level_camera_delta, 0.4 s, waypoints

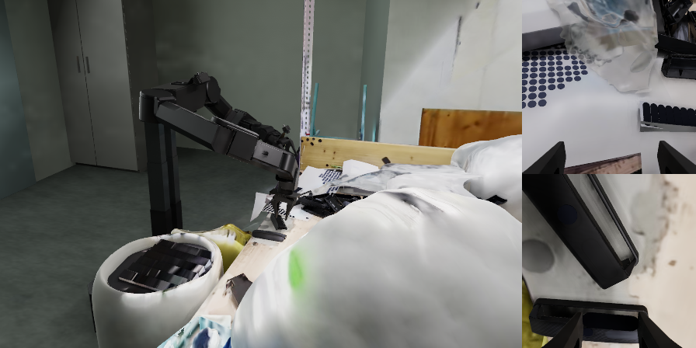R 75 734 1564, -13 98 -12, 94 8 -33, 35. L 139 661 2055, 66 50 -55, -64 0 -77, 59. Camera 795, 0 34 94, 100 0 0

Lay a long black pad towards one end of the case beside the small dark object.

R498505463500503499496 L500500500500500500501
